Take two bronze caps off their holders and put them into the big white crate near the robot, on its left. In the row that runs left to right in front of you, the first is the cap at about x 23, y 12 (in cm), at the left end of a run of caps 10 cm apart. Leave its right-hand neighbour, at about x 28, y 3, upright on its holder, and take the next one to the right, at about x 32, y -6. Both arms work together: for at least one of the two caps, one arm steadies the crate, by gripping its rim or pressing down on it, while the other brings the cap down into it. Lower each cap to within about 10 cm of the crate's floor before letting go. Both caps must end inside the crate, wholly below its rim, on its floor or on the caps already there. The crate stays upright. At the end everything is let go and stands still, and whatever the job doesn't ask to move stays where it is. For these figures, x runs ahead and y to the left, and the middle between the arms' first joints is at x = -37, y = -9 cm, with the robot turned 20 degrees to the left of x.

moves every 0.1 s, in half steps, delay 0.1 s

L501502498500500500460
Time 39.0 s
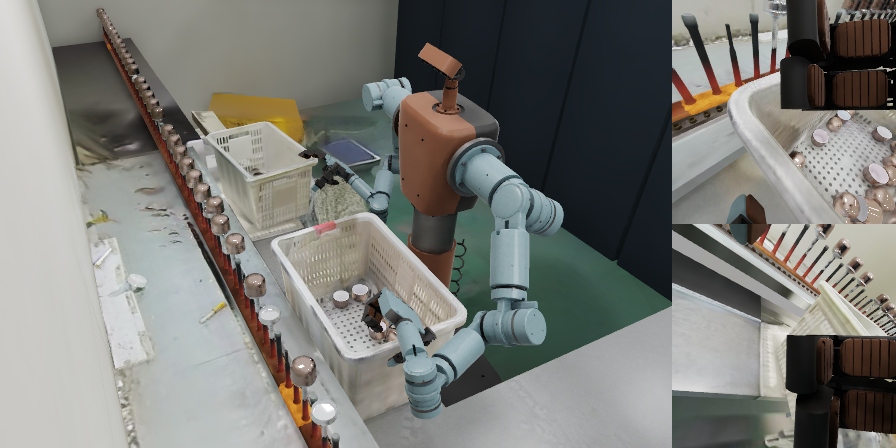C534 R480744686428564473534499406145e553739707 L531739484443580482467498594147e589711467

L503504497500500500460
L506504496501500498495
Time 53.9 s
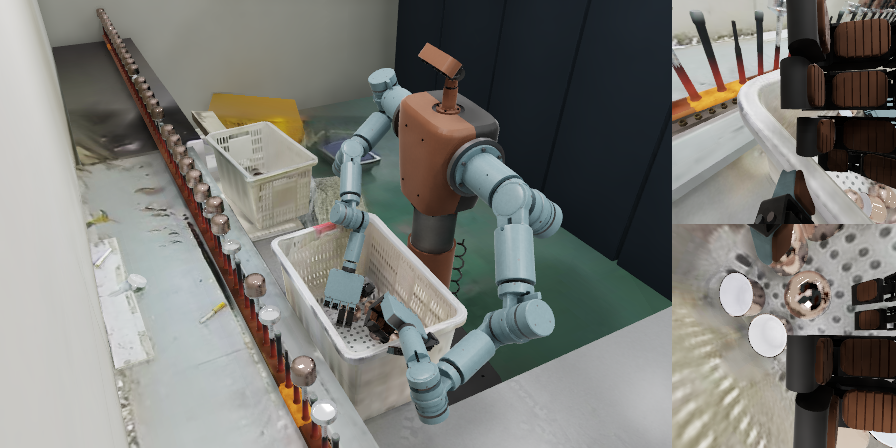C534 R516793573515572568562440550080e511695646 L533741481442580482467498595005e593705462

R458412503482486514507e414484562
R461402500479486511509
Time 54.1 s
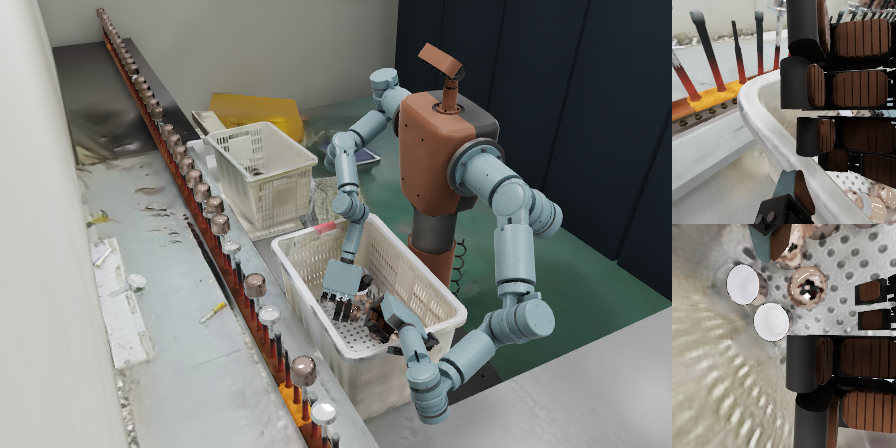C534 R512785573508576564562446557085e504691649 L533741481442580482467498595005e593705462

R463404501477490509506
R461406502477490510500
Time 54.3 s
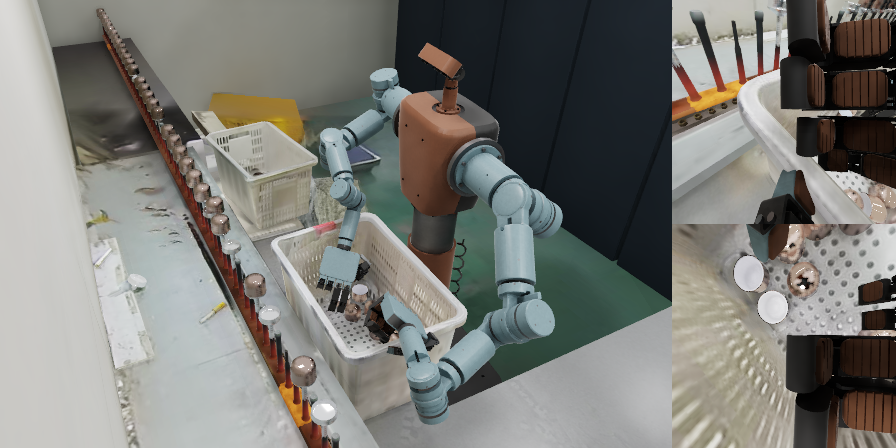C534 R508775573502582558561453564090e496690657 L533741481442580482467498595005e593705462

R463406503477488510500e454510570
R461406502479488511500
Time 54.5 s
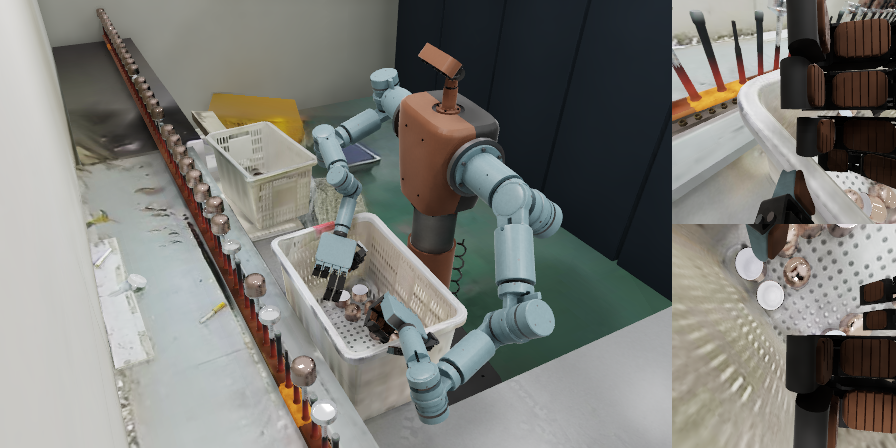C534 R504765573496586550560462570091e490690664 L533741481442580482467498595005e593705462

R463408503477490509500
R463406503477490509500e472506562
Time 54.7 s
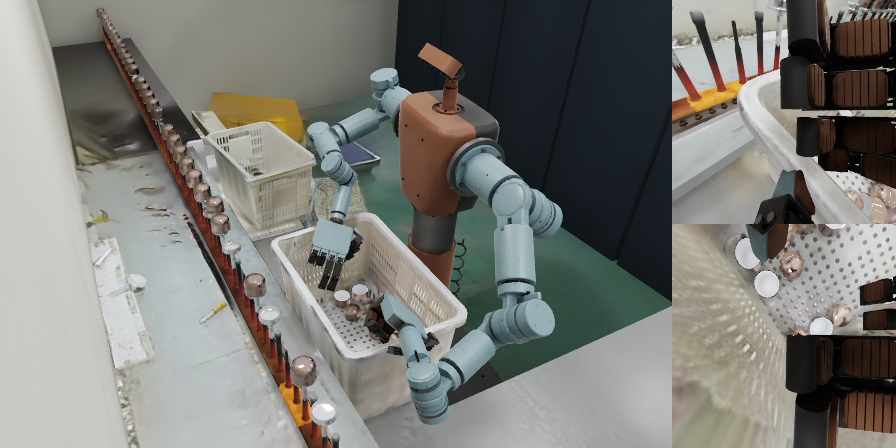C534 R500755573491590543558470576091e486691671 L533741481442580482467498595005e593705462

R463406503479488511500
R463408503477488509500
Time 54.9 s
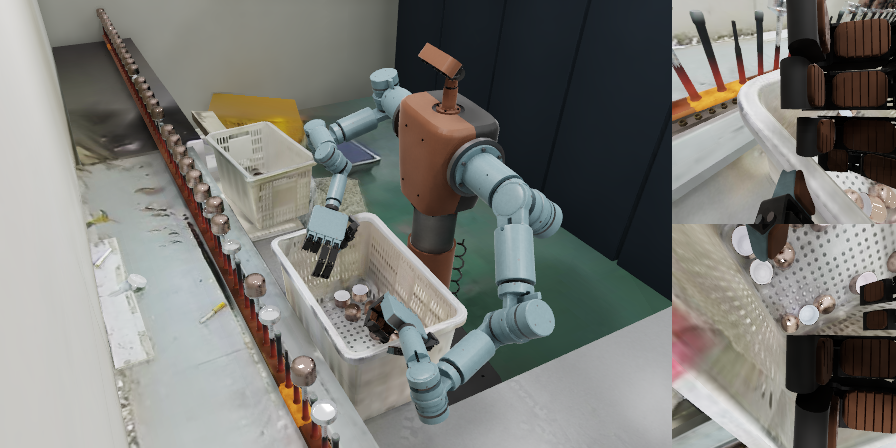C534 R496745573484592535556479580091e483691677 L533741481442580482467498595005e593705462

R460406504477490509500
R469422503482492508500
